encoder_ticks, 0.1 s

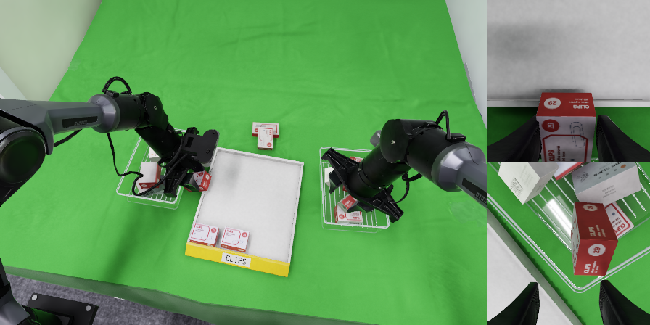R joints 17 100 -61 7 50 48, 312 -191 108, 7 15 -99, -59 -79 -16, 43. L joints -16 119 -71 -29 46 95, 345 114 43, -3 -37 -93, -100 6 1, 37. Camera 12 -38 689, 51 8 -85, 15 -99 0
2237,3185,1356,2129,2618,2591,43,1870,3401,1245,1716,2570,3134,37

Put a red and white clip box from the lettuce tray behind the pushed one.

2166,3156,1374,2169,2621,2548,42,1871,3360,1224,1742,2626,3096,29
